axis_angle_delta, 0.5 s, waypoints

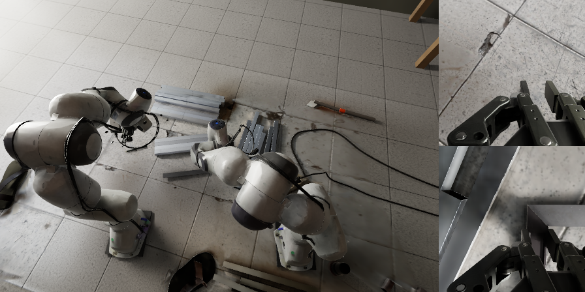R 328 -10 18, -8 -3 -100, -19 98 -2, 24. L 387 480 129, -19 50 -84, 93 36 0, 25. Camera -194 -45 1180, 48 3 -88, 7 -100 0

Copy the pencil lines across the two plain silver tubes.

right position: 0.0 0.1 0.1; rotation: 0.61 0.21 -0.76 0.8; gripper: 0.0
left position: 0.0 0.0 0.0; rotation: -0.30 -0.84 0.44 0.1; gripper: 2.6
